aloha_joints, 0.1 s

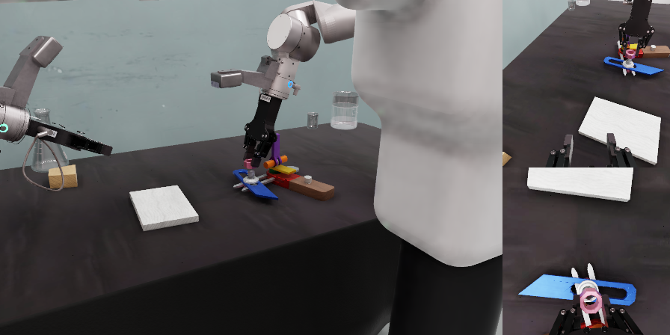R joints 90 16 -109 -74 50 37 44, 463 41 68, 0 34 -94, 100 2 1, 28. L joints -84 65 121 -56 -78 -24 -69, 489 343 130, 30 -83 -47, -94 -34 0, 45. Camera -321 454 366, 83 -44 -34, -46 -89 0
[-1.468, 1.136, 2.112, -0.976, -1.363, -0.425, -1.200, 0.62, 1.562, 0.272, -1.901, -1.288, 0.873, 0.649, 0.773, 0.38]

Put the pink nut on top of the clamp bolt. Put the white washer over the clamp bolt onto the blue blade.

[-1.467, 1.136, 2.112, -0.976, -1.363, -0.425, -1.200, 0.63, 1.553, 0.271, -1.904, -1.284, 0.871, 0.643, 0.767, 0.00]
